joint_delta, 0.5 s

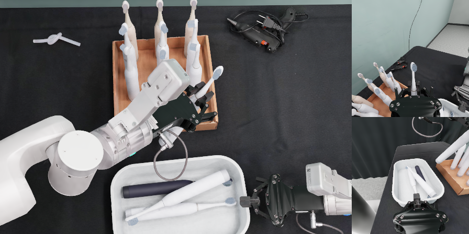R joints 26 50 -49 -77 39 -16 64, 368 -120 76, 3 96 -29, 100 -4 -1, 0. L joints -73 42 92 -101 -73 14 10, 518 -39 216, 59 -71 -40, -78 -62 -6, 13. Camera 171 7 978, 37 0 -93, -1 -100 0

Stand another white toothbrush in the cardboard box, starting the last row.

L634424489760575116307487
